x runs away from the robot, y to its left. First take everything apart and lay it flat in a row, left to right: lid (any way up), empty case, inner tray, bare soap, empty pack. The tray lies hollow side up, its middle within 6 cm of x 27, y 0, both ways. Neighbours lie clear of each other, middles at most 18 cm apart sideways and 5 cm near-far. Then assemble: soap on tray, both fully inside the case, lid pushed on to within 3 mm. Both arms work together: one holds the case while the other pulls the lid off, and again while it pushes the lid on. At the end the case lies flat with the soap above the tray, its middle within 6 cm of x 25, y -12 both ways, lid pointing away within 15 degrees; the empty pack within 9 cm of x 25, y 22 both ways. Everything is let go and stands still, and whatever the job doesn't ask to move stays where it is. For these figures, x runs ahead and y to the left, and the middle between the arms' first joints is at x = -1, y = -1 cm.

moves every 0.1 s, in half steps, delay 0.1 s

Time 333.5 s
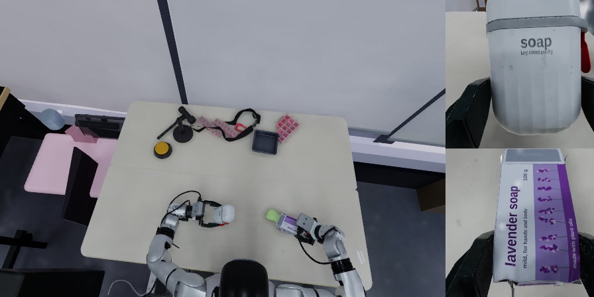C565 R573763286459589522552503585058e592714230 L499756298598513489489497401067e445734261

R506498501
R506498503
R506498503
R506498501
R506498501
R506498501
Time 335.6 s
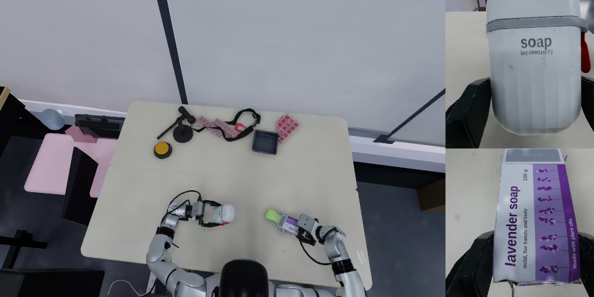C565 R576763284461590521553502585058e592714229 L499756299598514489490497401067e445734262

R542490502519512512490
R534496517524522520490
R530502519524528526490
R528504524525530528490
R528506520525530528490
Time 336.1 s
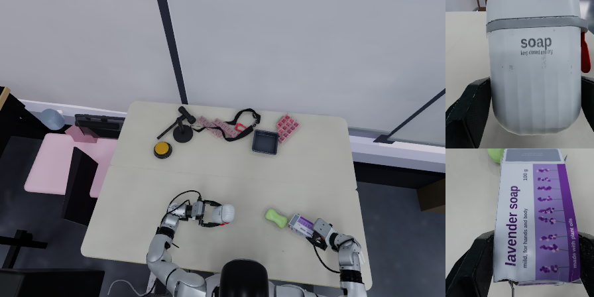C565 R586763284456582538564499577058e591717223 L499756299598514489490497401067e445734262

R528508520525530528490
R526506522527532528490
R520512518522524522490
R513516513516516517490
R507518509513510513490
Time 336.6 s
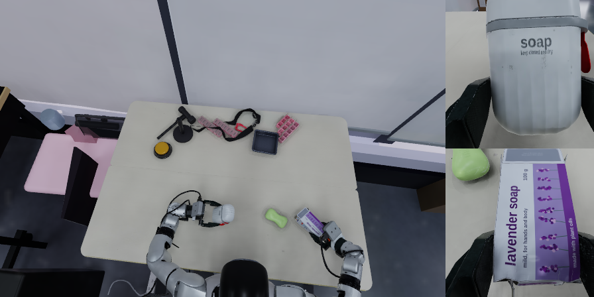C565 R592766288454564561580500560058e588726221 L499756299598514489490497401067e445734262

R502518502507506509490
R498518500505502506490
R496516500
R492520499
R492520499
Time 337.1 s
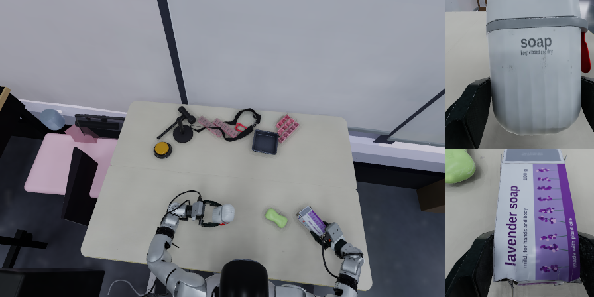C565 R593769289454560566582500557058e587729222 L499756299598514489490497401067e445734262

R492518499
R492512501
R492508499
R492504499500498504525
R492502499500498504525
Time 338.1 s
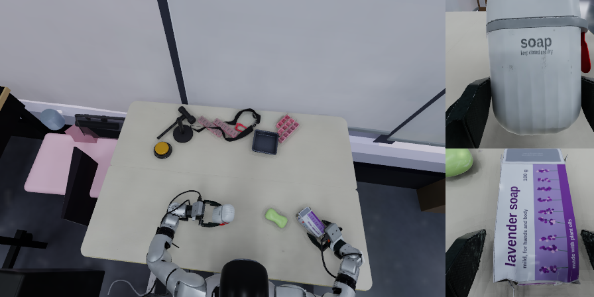C565 R593771289454560566582501557081e586731223 L499756299598514489490497401067e445734262

R490502501
R492504499
R492502499
R492502499
R492502501
R492502501
R492502499
R492504499
R490502499
R490504499
R490502499
R492504499
R492504499
R492504499
R492502499
R492502501
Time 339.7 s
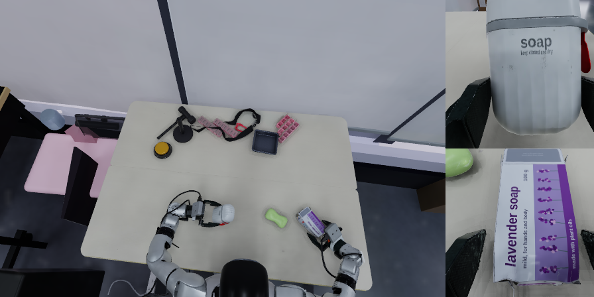C565 R593771289454560565582501557081e586729222 L499756299598514489490497401067e445734262

R492502499
R492504499
R492502499
R492502499
R492502499
R492502501
R492502499
R492502499
R492502501
R492502501
R494502499
R492460497
R489416495
R458402502502488504500
R425414515507480507500
R407444519507474509500
R409462514505474508500
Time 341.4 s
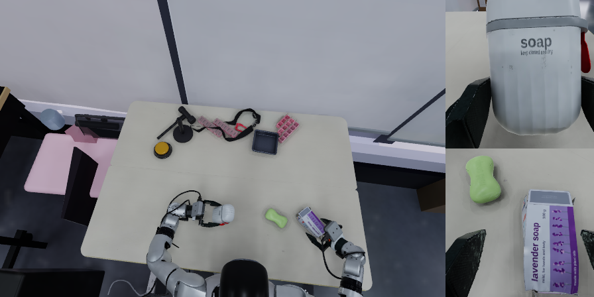C565 R586758288448559561577502564081e588723219 L499756299598514489490497401067e445734262

R413474514503476508500
R411478512501476508500
R411480510501476508500
R412482508499474506500
R412482508499474506500
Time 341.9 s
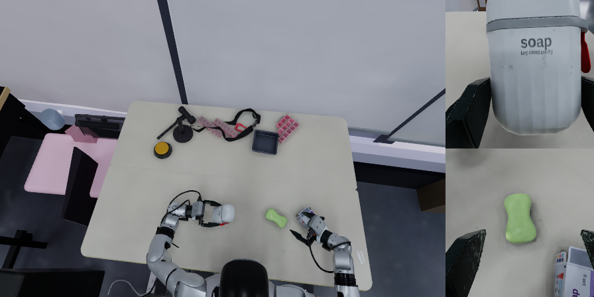C565 R566751292434555551563503578081e589723223 L499756299598514489490497401067e445734262

R412482508499474506500
R412484506499476508500
R414486504497476506500
R414488504497476506500
R412488502497474506500
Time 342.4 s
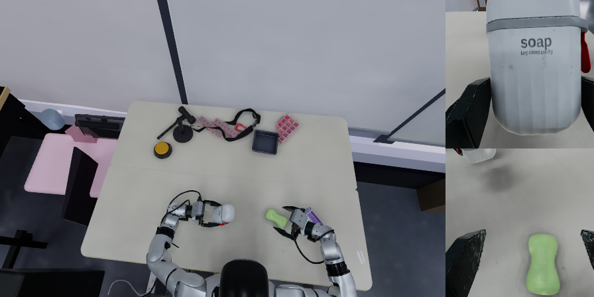C565 R550746295425552540549502587081e590723231 L499756299598514489490497401067e445734262

R412490502497474508500
R412490502495474507500
R414490504495476507500
R414490504495476507500
R418490503497476506500
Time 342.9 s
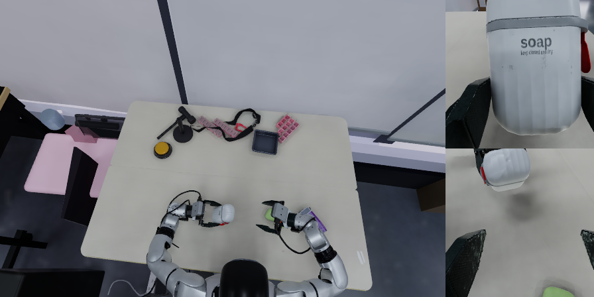C565 R529741298416548524529503596081e586726245 L499756299598514489490497401067e445734262

R428492503496478504500
R448496503496484500500
R456498502498486500500
R460496504500488500500
R462494503500488502500
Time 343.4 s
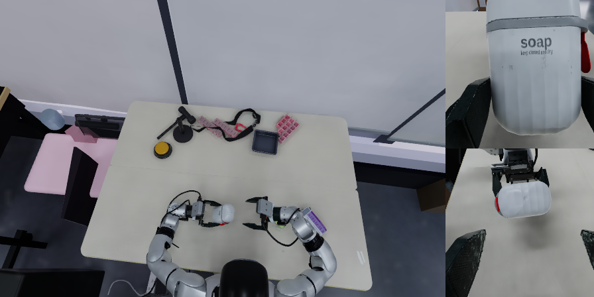C565 R518739298412546514518505598081e581727255 L499756299598514489490497401067e445734262

R470494503500490500500
R476496502500492500500
R480496500
R480494500500494502500
R478492502502494502500
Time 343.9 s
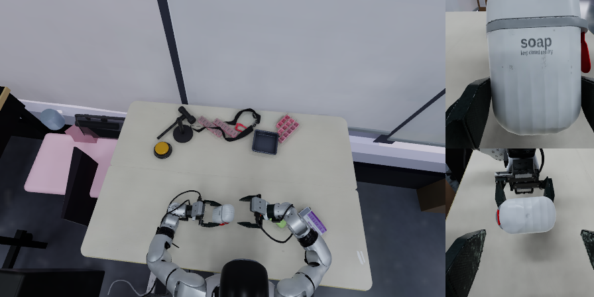C565 R513738299412546509513506599081e578727259 L499756299598514489490497401067e445734262

R478492502502492502500
R480494500502492502500
R484494499
R488494499
R492494499
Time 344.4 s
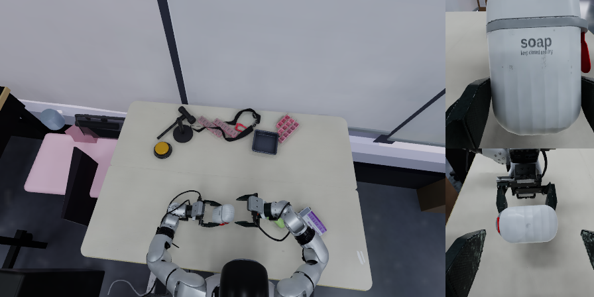C565 R511738300411545507511506599081e576727261 L499756299598514489490497401067e445734262

R492494499
R492492499
R492494499
R492494499
R492494499
R492494499
R492492499
R494494499
R496496498
R496498498
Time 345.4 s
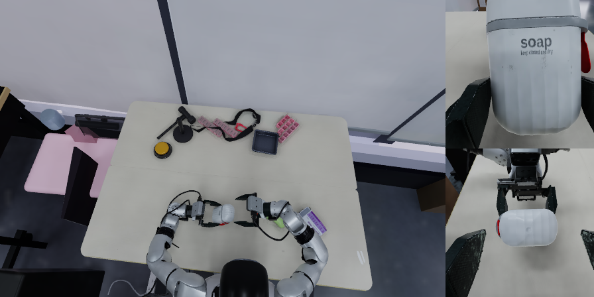C565 R510737299411545506509505599081e576727261 L499756299598514489490497401067e445734262

R496498498
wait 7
R490512501
R482522502
R480528502
R488524503
R490520503
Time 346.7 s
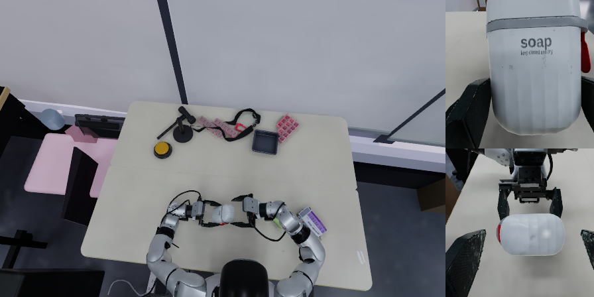C565 R506740299411544505508505600081e574729262 L499756299598514489490497401067e445734262

R490518503500504498500
R490518503
R492518501
R496514500
R496514500
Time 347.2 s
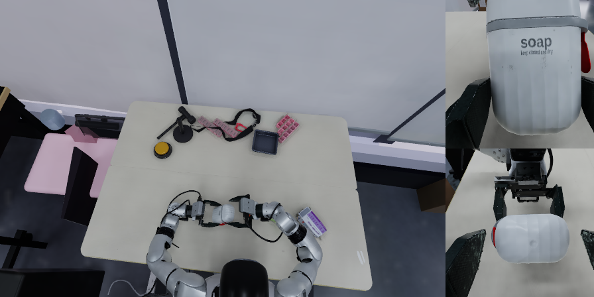C565 R504743299411545506509504600081e572730262 L499756299598514489490497401067e445734262

R494514501
R494512501
R498508502
R502506502
R502504500
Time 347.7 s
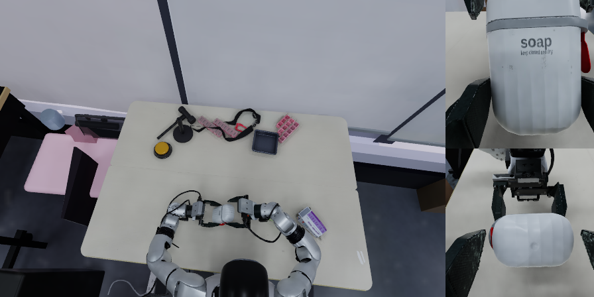C565 R503744300411545506509504599081e572731262 L499756299598514489490497401067e445734262

R502504500500500500460
R502504500500500500460
R502504500500500500460
R502504500500500500460
R502504500500502500460
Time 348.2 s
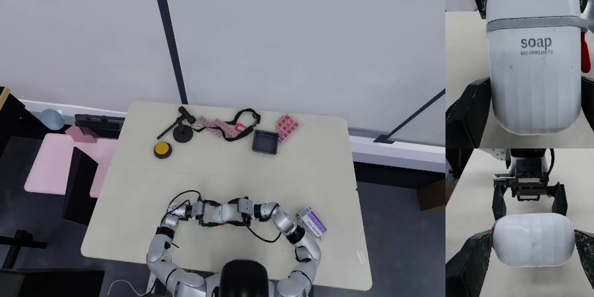C565 R503744300411545506509504600067e572731262 L499756299599514490490497401067e445734262

R502504502500502500460
R502504500
R502504500
R502504500
R502504500
R502504500
R502504500
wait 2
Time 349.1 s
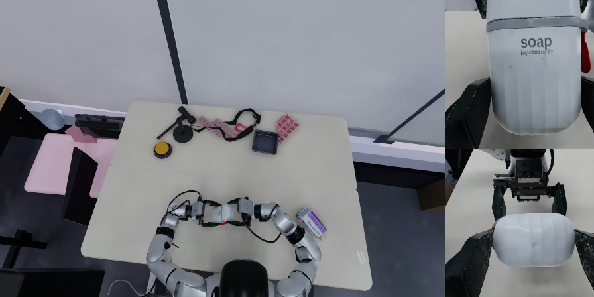C565 R503745300411545507509504599067e572731262 L499756299599514490490497401067e445734262

hold
R510490499
R520478500
R526468500
R530462503 L494502501
R532460503 L492506501
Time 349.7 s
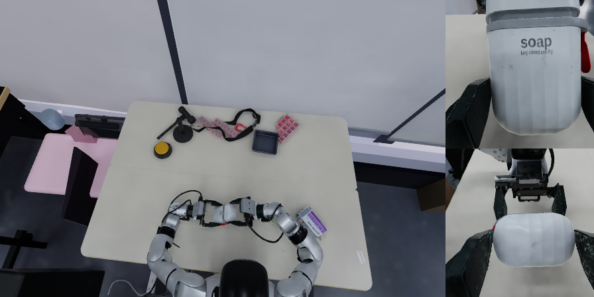C565 R507742300412547508512504599067e574729262 L499756299599514489490498401067e445734262

R522454496
R512466497 L470504505
R504476498 L441506511
R498486498 L421504517
R474506498499502490490 L417502520500488502490
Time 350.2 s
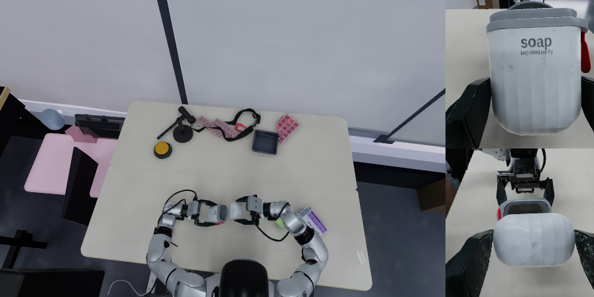C565 R510738300412546508511504599067e575727262 L493756300598514489489497401067e444733262

R450526499498506478490 L415504518498480504490
R453528496496504478490 L439504512498484504490
R455538496494506474490 L449504513497478506490
R450542501495508470490 L449504513497472508490
R456534498496506474490 L455504510497474508490
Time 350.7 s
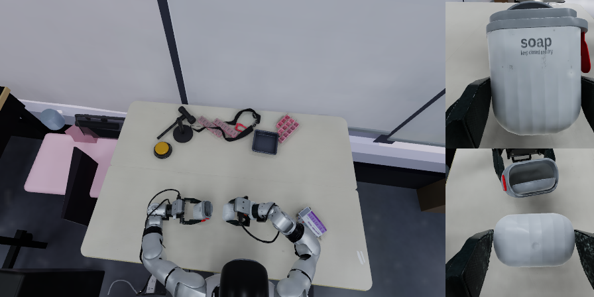C565 R501743299420559510515504599067e569727267 L479756303598518502502497400067e442729262

R460540500495510470490 L457502510497474508490
R454544502495512468490 L451502515497470508490
R458534500496506474490 L455502512497472508490
R464540505495510472490 L455502514497472508490
R457544508497512468490 L449502515497468510490
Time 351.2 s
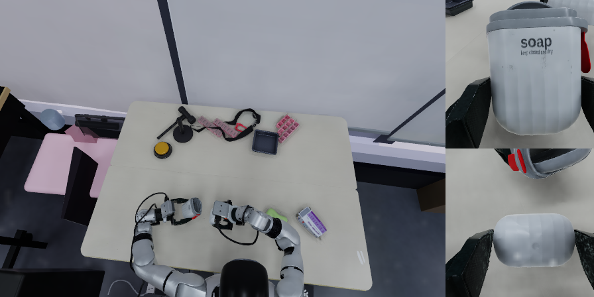C565 R491752298434574511521504598067e553727273 L469756305595525521522496403067e436724257

R456534500498506474490 L453502514497472508490
R465540507497510470490 L451500515497470508490
R458544506497510468490 L445500517497466510490
R458534500498506476490e432470500 L451502511497472510490
R473538509500508480490e450472499 L463500511499476506490
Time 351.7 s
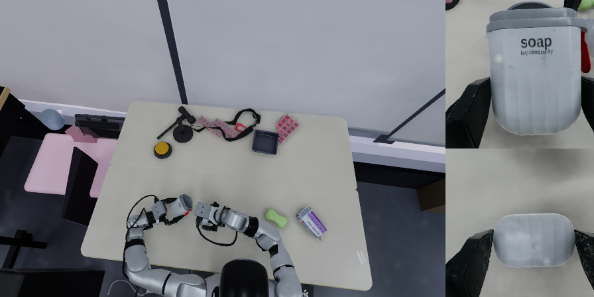C565 R480760298451586512526502596067e537724274 L458756308586533539543497410067e433720253

R476538504497506486490 L467502509498480504490
R470536497497504488490 L465502507497480506490
R478530502499502492490 L474502506499486506490
R484526505 L480502504498490504490
R486522505 L484504501498492502490
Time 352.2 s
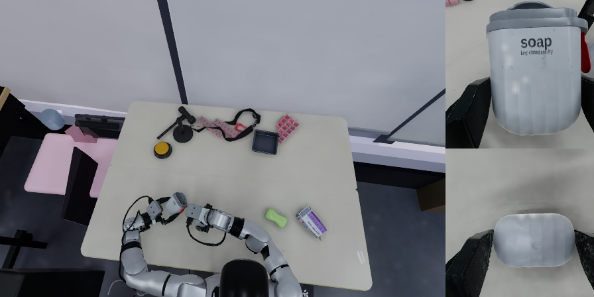C565 R475768299461591512531501595067e527721273 L454756310580535549553498415067e432718251

R490518505 L482504500498492502490
R488516501 L484504501498492504490
R492510499 L486502501498494504490
R494510499 L488502499
R494512497 L490504497
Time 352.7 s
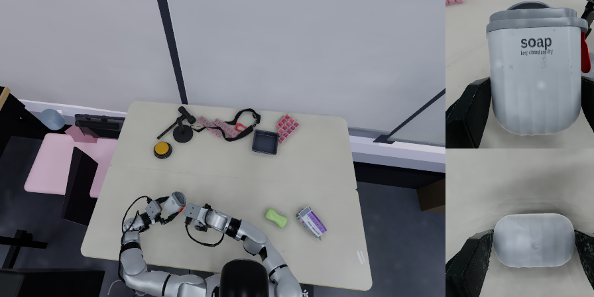C565 R474772299461591513532500595067e525722272 L452756311578536551555498416067e432717251

R494516501 L490504499
R494510499 L490504499
R494504499 L490504499
R498502498 L492504499
R500502498500498498516 L492504499
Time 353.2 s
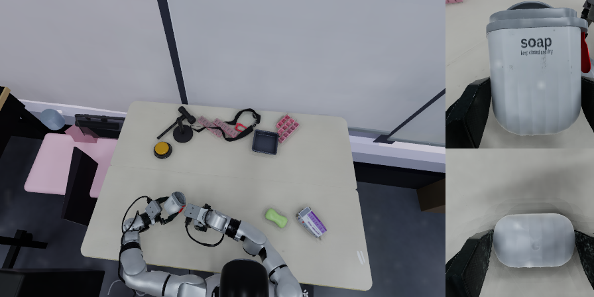C565 R474773300460591514532500595067e525722271 L452756310578536551555498416067e432717251

R500502498500498498516 L492504499
R500502496502498498513 L492504499
R496500496 L492504499
R496500496 L492504499
L492504499
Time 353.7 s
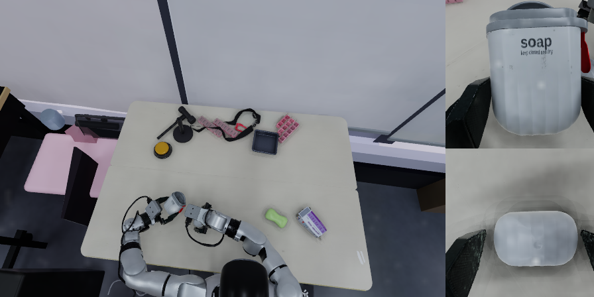C565 R474774299461591513532500595081e525722271 L452756310578536551555498416067e432717251

R496498498 L492504499
R496498498 L492504499
R496498498 L492504499
R496498498 L490504499
R496498498 L490504499
L492504499
L492504499
L492504499
L492504499
L492504499
L494504499
L492504499
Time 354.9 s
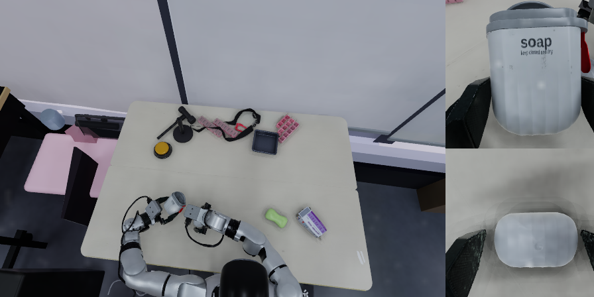C565 R474774299461591514531499595081e526722272 L452756310578536551555498417067e432717251

L494504499
L492504499
L494504499
L492504499
L490504499
L490504499
L492504499
L494504499
L492504499
L490504499
L492504499
L494504499
L492504499
L492504499
R508472499 L492504499
R516442499 L494504499
R518424494 L492504499
R537438491496502504485 L492504499
R559454491499504508485 L492504499
R558470493499506508491 L492504499
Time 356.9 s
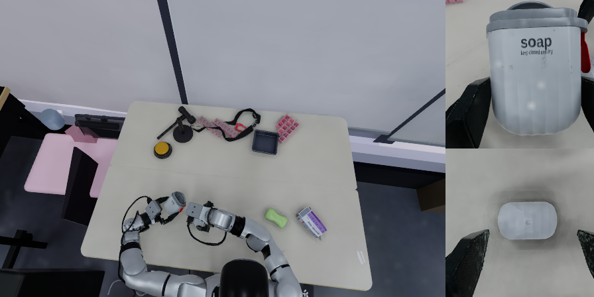C565 R479763299461591515531498595071e530720274 L452756310578536551555498417067e432717251

R557480491501504508500 L492504499
R566488494503506510500 L492504499
R578494495503506510500 L492504499
R573492487501504512500 L518504494497506508490
R573492487503504512500 L541506488493514517490
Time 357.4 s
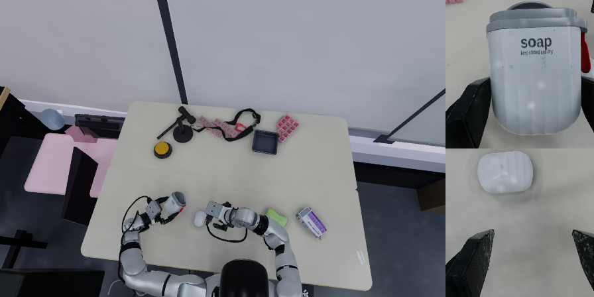C565 R495761300457588519537498593067e547726274 L452756311578536551555498417067e432717251

R573494489503506512500 L559508485492520523490
R572492491503506514500 L563512482490520523490
R574490493503506514500e601480467 L565512482490522523490
R574490495505506514500e601468459 L561512482490522525490
R569496490503504514500 L561512482492522525490
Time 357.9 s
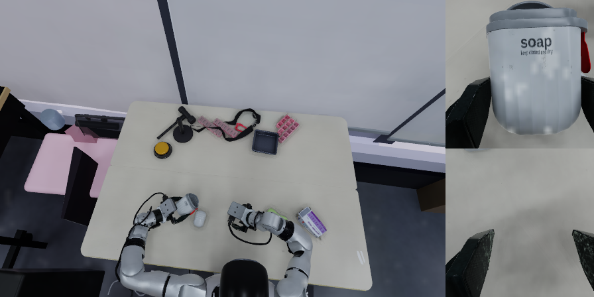C565 R514760299454585526544497590067e566726268 L466756308579549537542501409067e431711251

R565498488501504516500 L559512483492520525490
R570494498505506514500 L559512483492520525490
R572490501507506511500 L557512483490520525490
R575488505509508511500 L559514483490520525490
R577488505509508511500 L559514485492520525490
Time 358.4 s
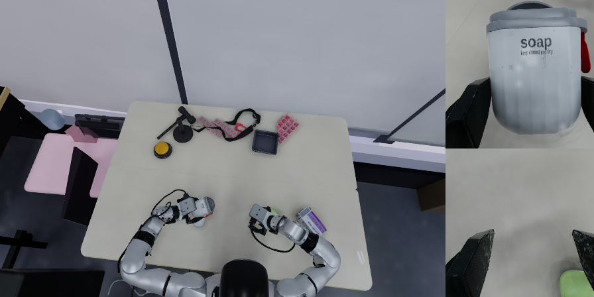C565 R532761297448580529549501587067e584720254 L482756305575563520524501403067e433709256

R577488507509508511500 L557514485492520527490
R579486509509508511500 L557512487492520527490
R581488511509508511500 L555512487492518527490
R581488511511508509500 L557522487495520531490
R577486511511508509500 L559530489495520537490
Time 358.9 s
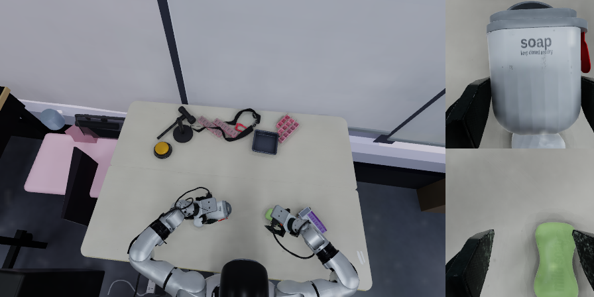C565 R547761296443575533554503584067e590715242 L495757302567574506509499400067e438711265

R553486509509506505500 L536526495499514528490
R537488509506506503500 L526530500501510528490
R529490505504504502500 L522534502503508528490
R532494503504506500500 L532532503505510528490
R524494504 L521528506505506530490
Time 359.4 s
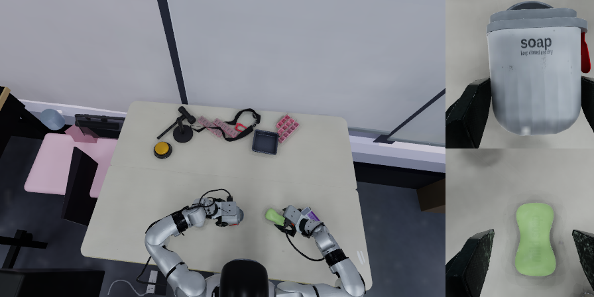C565 R555760297441571538556503583067e591712237 L506762299552586495495497400067e448713276

R516496505 L515520509507504530490
R512496503 L513516509506504526490
R510496503 L509514509506502522490
R510496501 L505508512505502514490
R510496501 L503500512506500524490
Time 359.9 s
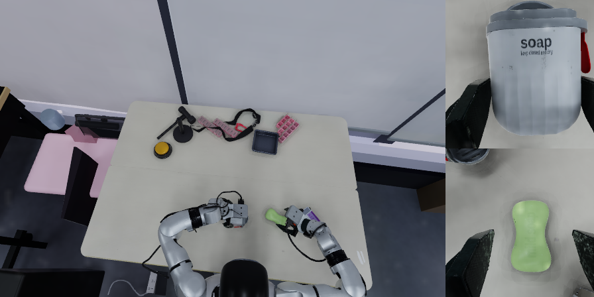C565 R556759297441571539557502582067e591712236 L510766298536593494491497400067e458713281

R510496501 L505492512507500533490
R510498501 L505492510507498530490
R512498501 L497496508507496528490
R512498501 L495496511506496526490
R510498501 L501494510508498523490
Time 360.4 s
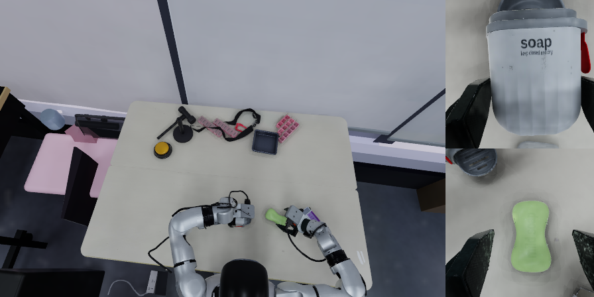C565 R556759297441571539556502583067e591712236 L512766298518598495491497400067e467710284

R512498501 L499494512508498517490
R512498501 L497496512505498510490
R510498501 L499496512505498506490
R512498501 L501498512
R512496501 L503496512506500501490
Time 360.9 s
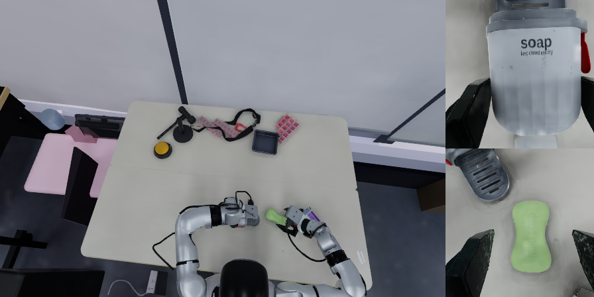C565 R556759297441570539556502583067e591711236 L512765298508600495491496400067e473708285

R510496501 L501496512506500501490
R510498501 L501496512506500499490
R512498501 L501494512506500499490
R510498501 L503494512506500499490
R510498501 L503496510506500499490
R510498501 L503496510506500499490
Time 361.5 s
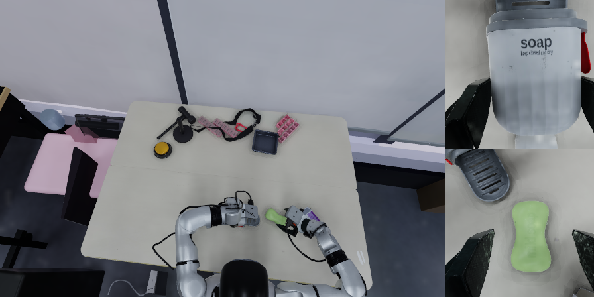C565 R556759297441571539556502583067e591711236 L512765299508600496492497400067e473708285

R510498501 L503496510506500499490
R510498501 L503496510
R510498501 L503496510
R510498501 L503496510
R510498501 L503496508
R510498501 L503496508
R508498501 L503496508
R504498502 L503496508
L503496508
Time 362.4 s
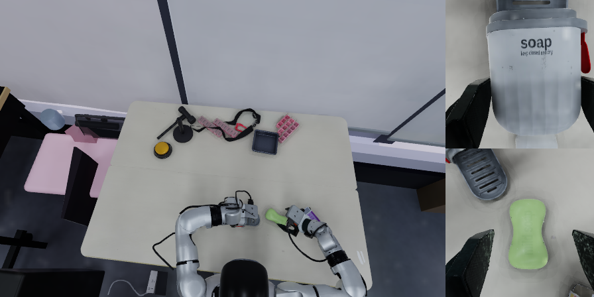C565 R557759298442571540557501582067e592711236 L512765299508600496492497400067e473708285

L503496508
L503496508
L503496508
L503498508
L502498504
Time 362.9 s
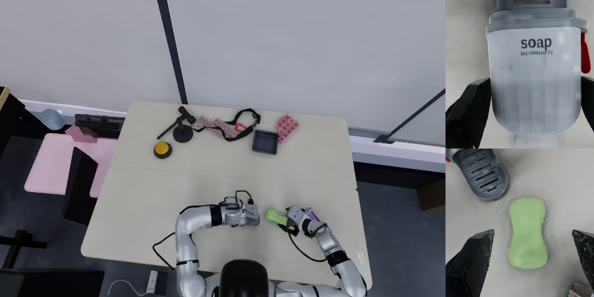C565 R558759298442571540558501582067e592711236 L512765299508600497492498400067e473708285

hold
hold
L478504504502502496490
L457506508501502492490
L444512505499502486490
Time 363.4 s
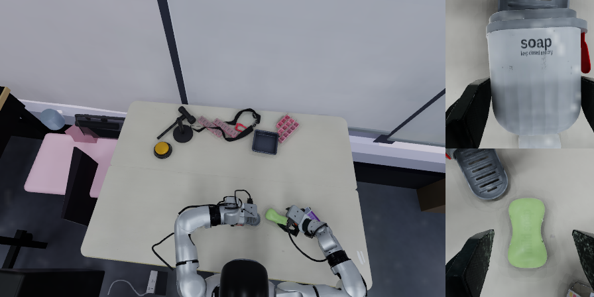C565 R558759298442571540558501582067e592711236 L508765301510599499494499400067e469708285

L452516500496504482490
L472512497497504486490
L482512498498504480490
L486516497498504474490
L484514499498502476490
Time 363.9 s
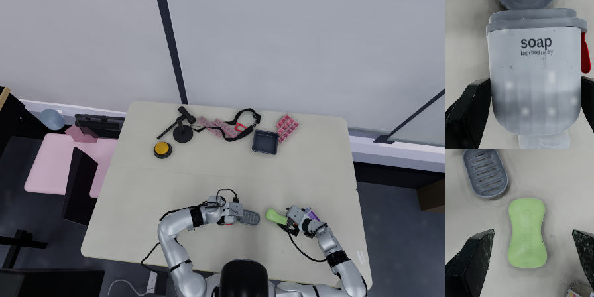C565 R558759298442571540558501582067e592711236 L500768301521598497493498400067e457709281

L496510498500504474490
L498510498500504474490
L492512499498502474490
L496506500498504478490
L496508502498502478490
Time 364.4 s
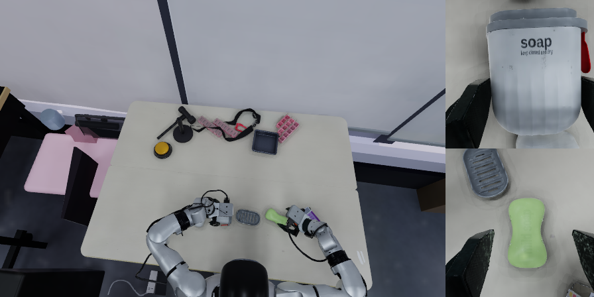C565 R558759298442571540558501582067e592711236 L497770301539592496492499400067e448713275

L496512500498502478490
L496514498498500476490
L498508498499500484490
L500502498499500492490
hold
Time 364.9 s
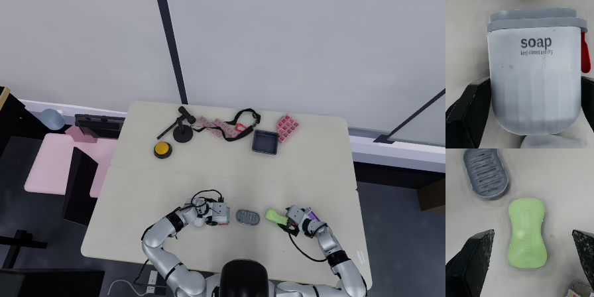C565 R558759298442571540558501582067e592711236 L496772302550587495491500400067e445715272

L500502496
L500502496
L500502496496500498515
L500502496498500498515
L500502496498500498513
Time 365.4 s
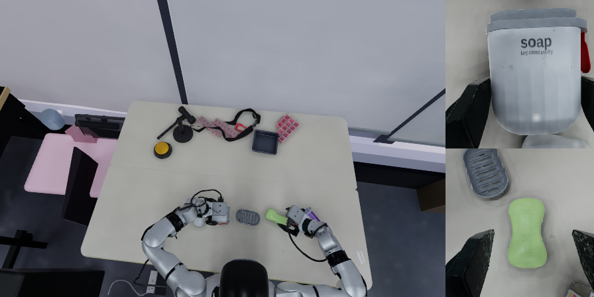C565 R558759298442571540558501582067e592711236 L496772302550587495492499400078e445715272

L499502494
L499502494
L499502494
L499502494
L499502494
L499502494
L499504494
L499504494
L499502494
L499502494
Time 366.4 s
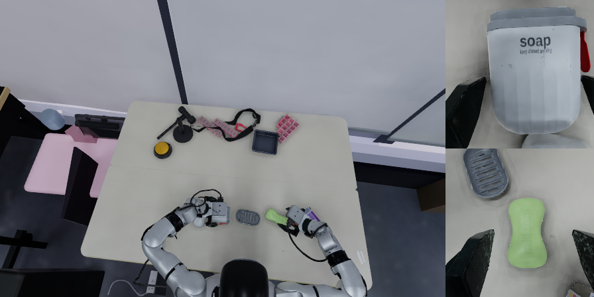C565 R558759298442571540558501582067e591711236 L496772302550586495492500400080e445715272

L499502494
L500502496
L500502496
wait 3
R494518505491500487500
R487536509482500474500
R484552505477500470500
R495560494477502472500
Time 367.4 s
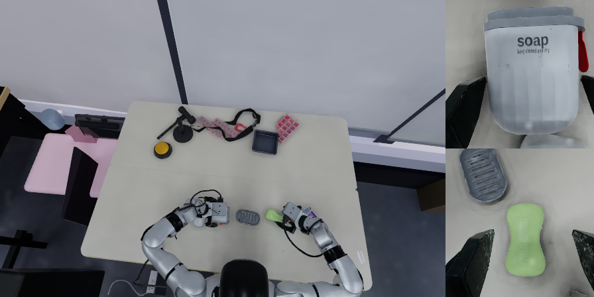C565 R555760300447576536557501582067e591713240 L496772302550586495491499400080e445715272

R501552494482502478500
R502534496489500485500
R502528498493500491500
R502524498495500492500
R498522502497500494500
